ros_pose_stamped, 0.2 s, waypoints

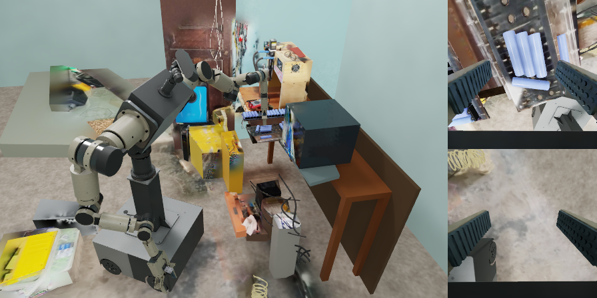R 403 -440 -237, 30 -2 -95, -2 -100 2, 76. L 541 584 95, 8 4 -100, 27 -96 -2, 74. Base. Head 52 58. Camera 946 -1167 1127, -30 77 -57, 93 36 0
right_pose: {position: {x: 0.4029, y: -0.4401, z: -0.2375}, orientation: {x: 0.988, y: -0.010, z: 0.152, w: 0.010}}
right_gripper: {position: 0.0756}
left_pose: {position: {x: 0.5412, y: 0.5840, z: 0.0949}, orientation: {x: -0.990, y: -0.134, z: -0.044, w: 0.014}}
left_gripper: {position: 0.0740}
base: {forward: 0.0000, left: 0.0000, turn_left: 0.000}
head: {pan: 0.911, tilt: 1.014}

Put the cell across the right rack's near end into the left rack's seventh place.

right_pose: {position: {x: 0.4027, y: -0.4402, z: -0.2375}, orientation: {x: 0.988, y: -0.010, z: 0.153, w: 0.010}}
left_pose: {position: {x: 0.5107, y: 0.5668, z: 0.0925}, orientation: {x: -0.996, y: -0.085, z: -0.009, w: 0.004}}
left_gripper: {position: 0.0756}
base: {forward: 0.0001, left: 0.0000, turn_left: 0.000}
